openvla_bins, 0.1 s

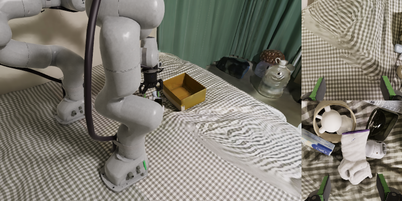R 3 -22 1147, 4 85 52, 96 -18 22, 75. L -207 -433 1171, 37 45 81, 65 50 -57, 87. Camera 808, -1 -78 -63

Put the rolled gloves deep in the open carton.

128 128 128 128 128 128 220 128 128 128 128 128 128 254
